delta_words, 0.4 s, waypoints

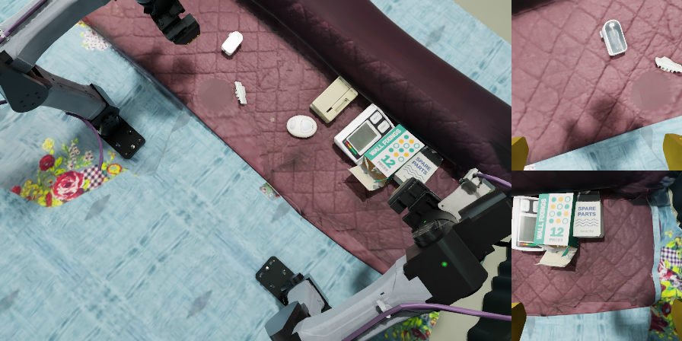R 306 734 46, 30 89 33, 74 0 -67, 93. L -158 813 457, 25 95 17, 55 0 -83, 86. Camera 1038, 0 99 16, 100 0 0

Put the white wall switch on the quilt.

L right 92 down 101 near 81 tipnear 3 cw 15 tipleft 6 close 1
